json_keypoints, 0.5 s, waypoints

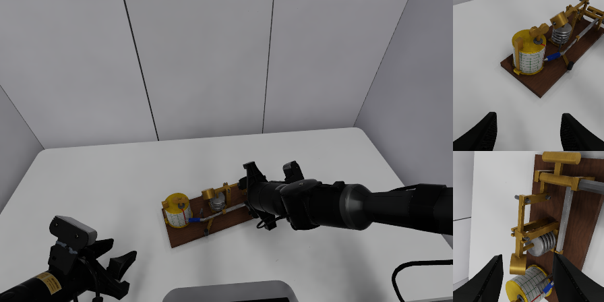R 337 -80 145, 66 30 -69, -63 -27 -72, 39. L 212 184 152, 70 -41 -59, -51 -86 -1, 52. Camera -36 -13 635, 73 -4 -69, -7 -100 -1
{"right": {"points": [258.3, -115.4, 228.0, 356.4, -71.7, 166.6, 318.6, -87.9, 123.6]}, "left": {"points": [128.1, 233.1, 222.7, 193.6, 153.5, 151.5, 230.0, 215.4, 152.1]}}

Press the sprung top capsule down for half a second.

{"done": true}
